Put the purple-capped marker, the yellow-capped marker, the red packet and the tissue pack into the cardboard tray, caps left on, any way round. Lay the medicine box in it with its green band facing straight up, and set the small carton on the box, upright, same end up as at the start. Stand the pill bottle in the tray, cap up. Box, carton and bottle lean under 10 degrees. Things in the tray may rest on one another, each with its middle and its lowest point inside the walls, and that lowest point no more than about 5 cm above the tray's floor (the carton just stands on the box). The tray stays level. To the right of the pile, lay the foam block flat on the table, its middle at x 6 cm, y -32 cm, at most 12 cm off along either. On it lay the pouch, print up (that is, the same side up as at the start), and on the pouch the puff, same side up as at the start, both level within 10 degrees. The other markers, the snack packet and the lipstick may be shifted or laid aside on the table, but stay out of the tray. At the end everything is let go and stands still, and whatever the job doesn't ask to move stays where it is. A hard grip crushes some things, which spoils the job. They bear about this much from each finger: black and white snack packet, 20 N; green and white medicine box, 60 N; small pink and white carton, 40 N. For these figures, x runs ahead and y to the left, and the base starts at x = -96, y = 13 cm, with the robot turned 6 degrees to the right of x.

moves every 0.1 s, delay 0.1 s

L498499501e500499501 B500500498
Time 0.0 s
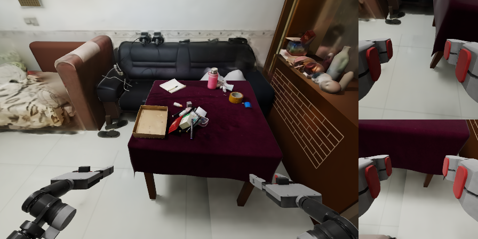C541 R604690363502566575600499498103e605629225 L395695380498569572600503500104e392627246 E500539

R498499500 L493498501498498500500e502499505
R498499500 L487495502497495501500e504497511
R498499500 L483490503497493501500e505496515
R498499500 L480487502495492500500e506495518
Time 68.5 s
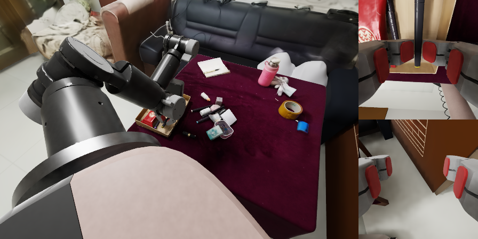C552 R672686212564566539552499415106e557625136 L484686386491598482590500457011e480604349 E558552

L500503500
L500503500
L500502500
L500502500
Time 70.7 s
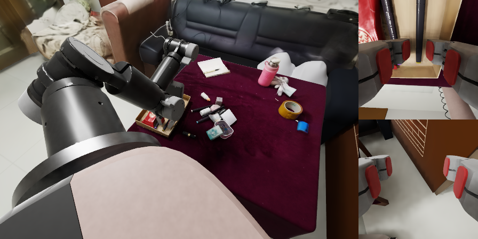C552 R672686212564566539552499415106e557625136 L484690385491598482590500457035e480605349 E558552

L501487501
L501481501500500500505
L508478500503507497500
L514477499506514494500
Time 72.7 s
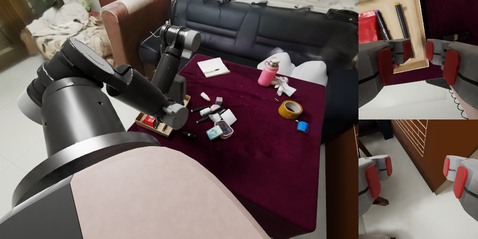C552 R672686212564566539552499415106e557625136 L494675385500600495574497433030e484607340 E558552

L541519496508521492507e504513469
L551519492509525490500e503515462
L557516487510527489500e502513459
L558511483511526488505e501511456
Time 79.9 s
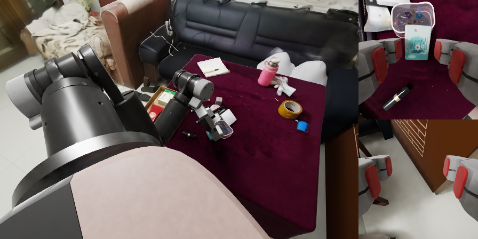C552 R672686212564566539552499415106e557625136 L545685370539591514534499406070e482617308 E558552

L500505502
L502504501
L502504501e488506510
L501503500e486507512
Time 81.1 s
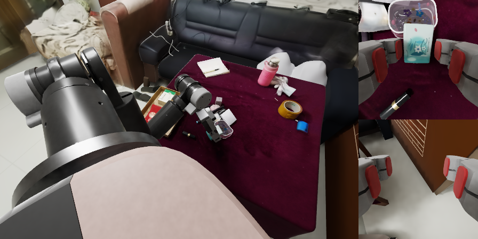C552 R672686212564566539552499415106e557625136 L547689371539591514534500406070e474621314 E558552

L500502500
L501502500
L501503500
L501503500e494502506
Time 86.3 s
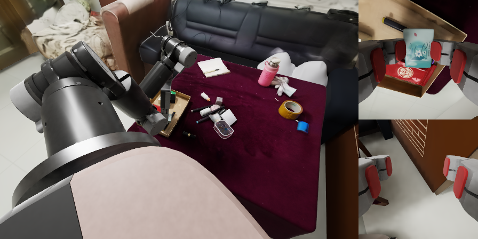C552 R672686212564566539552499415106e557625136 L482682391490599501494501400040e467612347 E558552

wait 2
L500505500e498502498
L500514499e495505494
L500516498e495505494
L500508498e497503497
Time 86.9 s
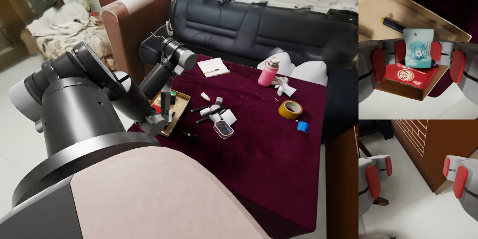C552 R672686212564566539552499415106e557625136 L483686391490599502494501400040e466613346 E558552

L500502499
hold
hold
hold
L500500500500500500528
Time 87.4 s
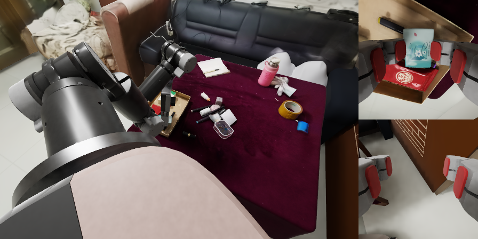C552 R672686212564566539552499415106e557625136 L482686391490599501494501400040e466613346 E558552

L500500500500500500528
L500499500500500500508
hold
L500497500
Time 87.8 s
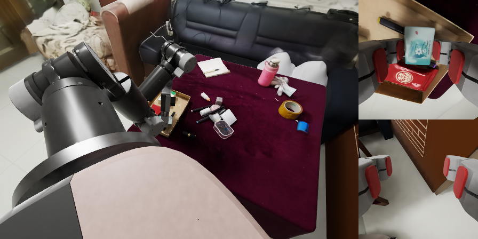C552 R672686212564566539552499415106e557625136 L482687391490599501494501400065e466613346 E558552

L500494500
L500487500
L501480501
L511472504501495493500
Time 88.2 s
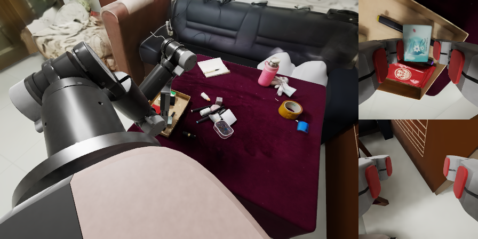C552 R672686212564566539552499415106e557625136 L482682390489599500494500400064e467612347 E558552

L521466507503491487500
L524464509503489485500
L524466508503489485500
L515479505502493491500
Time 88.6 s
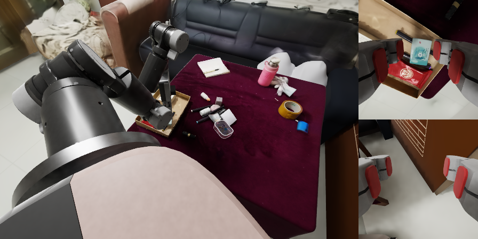C552 R672686212564566539552499415106e557625136 L490667393509599505510504401064e471609349 E558552

L504494502
hold
hold
L506502500500500498500e501501497
L522509503501498493500e503505490
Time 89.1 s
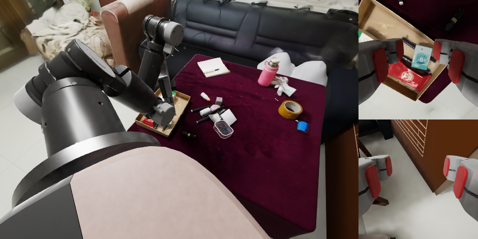C552 R672686212564566539552499415106e557625136 L493666394512599506513504401064e473609348 E558552

L539516506502495488500e506509480
L549520508502492484500e508511473
L552522510501489482500e509512467
L545522511501487483500e509510465
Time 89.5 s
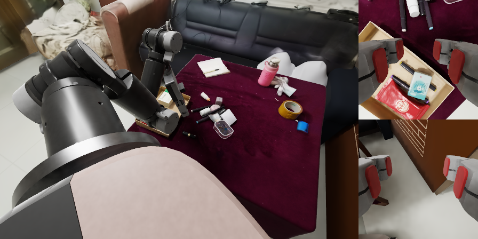C552 R672686212564566539552499415106e557625136 L513673399534593512525504403064e476612338 E558552

L535522511502486486500e509509463
L523520509502487489500e507507466
L513516506501489492500e505504473
L505510503500494495500e503501485
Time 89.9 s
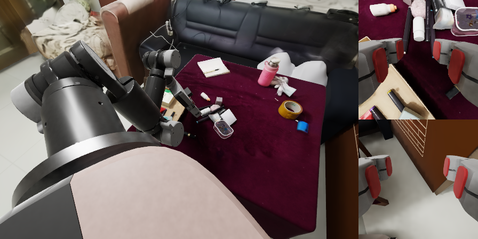C552 R672686212564566539552499415106e557625136 L525681404546585523543501410064e479615327 E558552

L502504500e501500494
hold
hold
hold
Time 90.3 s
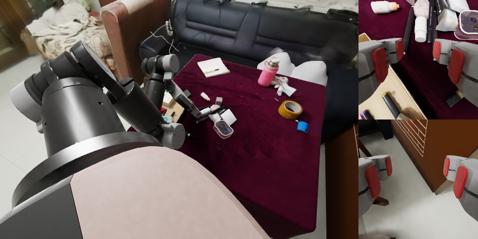C552 R672686212564566539552499415106e557625136 L525682404547585524545500411064e479616323 E558552

hold
L501504499500499501460
L501507499500499501460
L502507498500500500491
L501507498500500500495
L501506498500500500505
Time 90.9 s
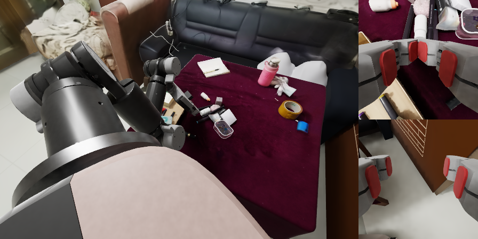C552 R672686212564566539552499415106e557625136 L525685404547585525545501411013e479616322 E558552

L501505499
L500504499
L500504499
L500504500
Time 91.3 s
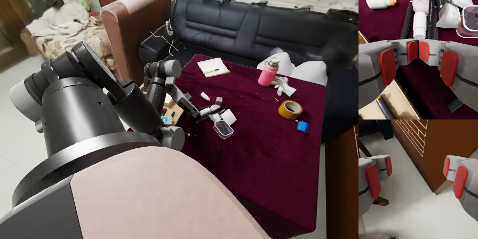C552 R672686212564566539552499415106e557625136 L526687404547585525545501411013e479616321 E558552

L500504500
L500504499
L500503500
L500502500
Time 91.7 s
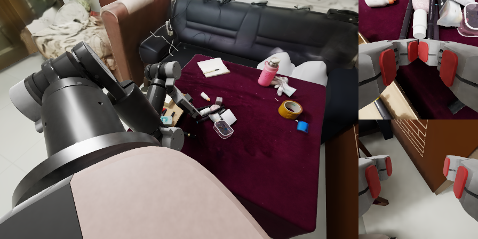C552 R672686212564566539552499415106e557625136 L526688403547585524545501411012e478617321 E558552

L500502500
L500503500
L500503500
L500502500
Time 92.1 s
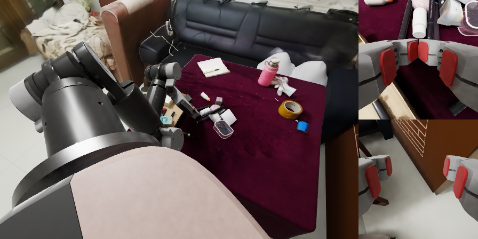C552 R672686212564566539552499415106e557625136 L526689403547585524545501411012e478617320 E558552

L500502500
L500503499
L500503499
L499502500
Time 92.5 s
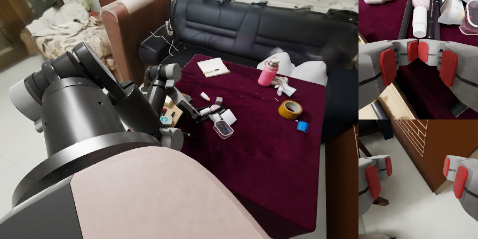C552 R672686212564566539552499415106e557625136 L526690403547585525545501411012e478617320 E558552

L499502500
L500502500
hold
hold
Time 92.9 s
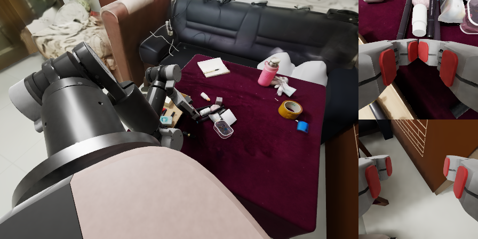C552 R672686212564566539552499415106e557625136 L526691403547585524545501411012e477617320 E558552

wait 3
L500501500
L500502500
L500502500
L500502500
L500502500
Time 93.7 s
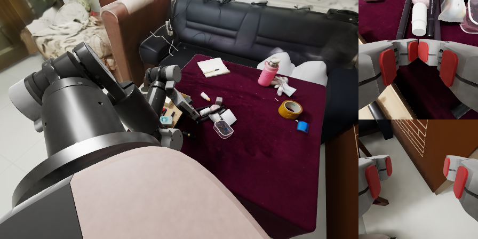C552 R672686212564566539552499415106e557625136 L526692403547585524545501411012e477617320 E558552

L500502500
L500502500
hold
L500502500
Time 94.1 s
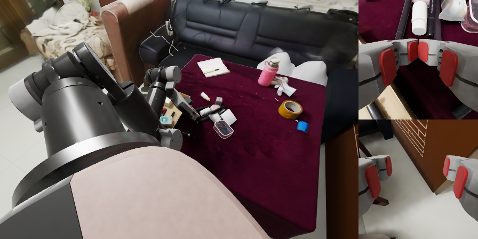C552 R672686212564566539552499415106e557625136 L526692403547585524545501411012e477617320 E558552

L500502500
L500502500
L500502500
L500502500
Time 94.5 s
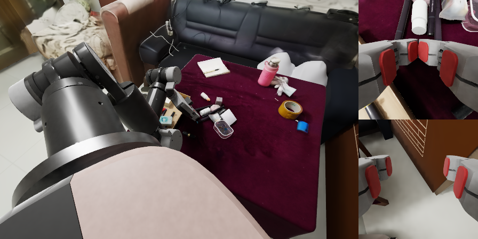C552 R672686212564566539552499415106e557625136 L526693403547585524545501411012e477617320 E558552

L500500500
L500500500
hold
L500499500
L500498499
hold
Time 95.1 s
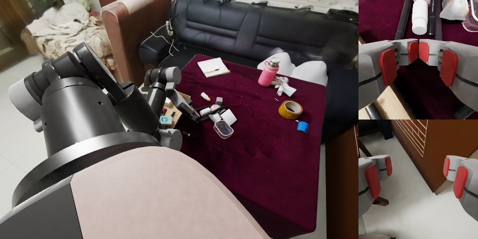C552 R672686212564566539552499415106e557625136 L526693403547585524545501411012e477617320 E558552

L500496500
L500493500
L500496501
hold
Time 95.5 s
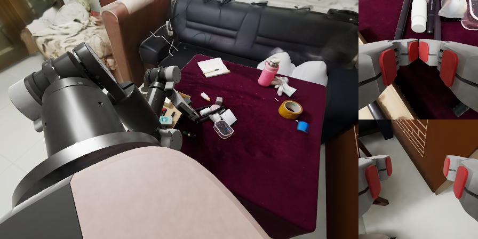C552 R672686212564566539552499415106e557625136 L525693402546585524545501411012e477617320 E558552

hold
hold
L501499501500500500535
L501499503500500500535
L500500504500500500511
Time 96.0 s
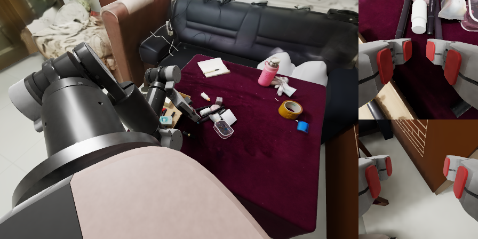C552 R672686212564566539552499415106e557625136 L525692403547585524545500411046e477617320 E558552

L500500500
L500500500
L501500502
hold
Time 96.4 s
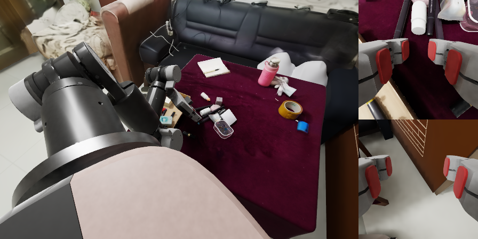C552 R672686212564566539552499415106e557625136 L525692403547585524545500411045e477617320 E558552

hold
hold
L501499500
L501497500
L501497503
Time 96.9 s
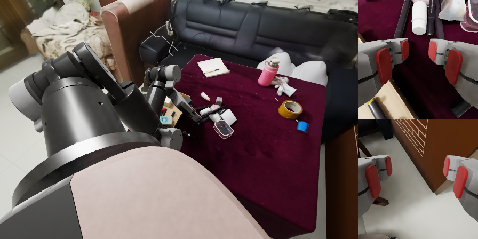C552 R672686212564566539552499415106e557625136 L525692403547585524545500411044e477617321 E558552

L501499505
L501500506500500500505
L501500506
L506499506504500493500
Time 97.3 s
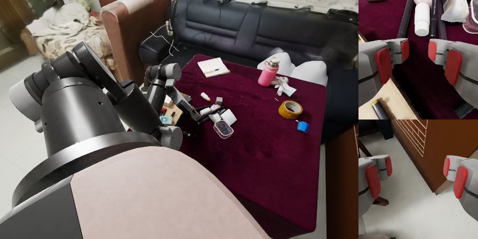C552 R672686212564566539552499415106e557625136 L525691405546585524545500411045e476617321 E558552

L510498506506500488500
L503502502503499492500
L504501502504499492500
L507500503505500490500
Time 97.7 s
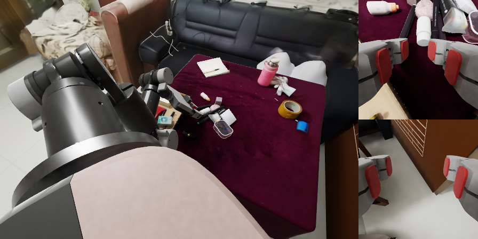C552 R672686212564566539552499415106e557625136 L530690408559575531545501411045e472619318 E558552

L505501501504500491500
L505501502502500495500
L505502502
L506500503500500500505
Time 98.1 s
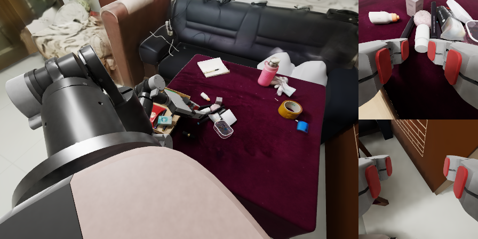C552 R672686212564566539552499415106e557625136 L532690409565568534546500411045e469620315 E558552

L505500502
L505500502
L505500502
L504500501
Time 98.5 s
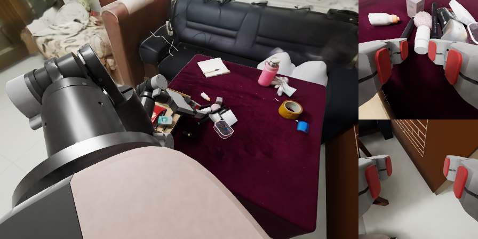C552 R672686212564566539552499415106e557625136 L534690410565568534546500411046e470620316 E558552

L504500501
L504500501
L503500501
L502500501
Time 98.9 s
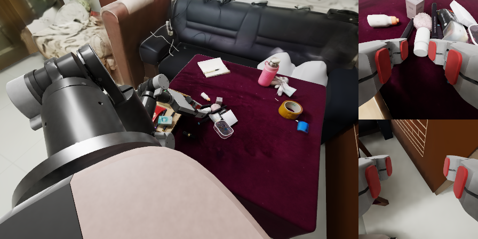C552 R672686212564566539552499415106e557625136 L535690411565568534546500411046e470620316 E558552

L502500501
L502500501
L503500501
L503500500
